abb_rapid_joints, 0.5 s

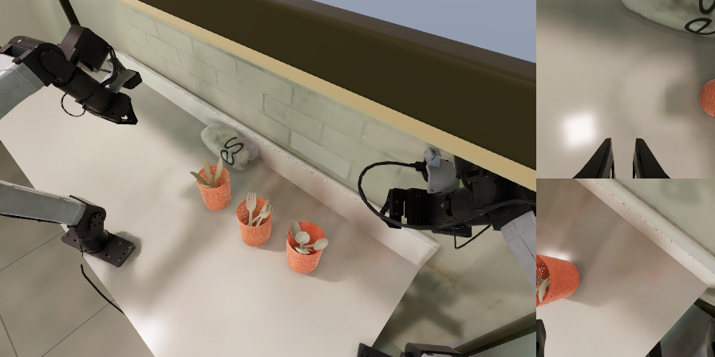R joints 19 63 72 -72 -10 3, 221 -296 250, 38 30 -88, 35 -92 -17, 97. L joints -3 62 76 -74 0 0, 239 389 267, 49 -2 -87, -5 -100 0, 15. Camera -171 -170 713, 61 26 -75, 39 -92 0
T_ROB_R: MoveAbsJ [18.7,63.0,72.2,-71.9,-9.6,2.5], vmax, fine, tool0;
T_ROB_R: g_MoveTo 97.0;
T_ROB_L: MoveAbsJ [-3.0,62.2,75.7,-74.2,0.0,0.3], vmax, fine, tool0;
T_ROB_L: g_MoveTo 14.8;

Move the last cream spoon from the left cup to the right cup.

T_ROB_R: MoveAbsJ [17.9,63.2,71.9,-72.4,-8.5,-0.1], vmax, fine, tool0;
T_ROB_R: g_MoveTo 98.2;
T_ROB_L: g_MoveTo 15.5;
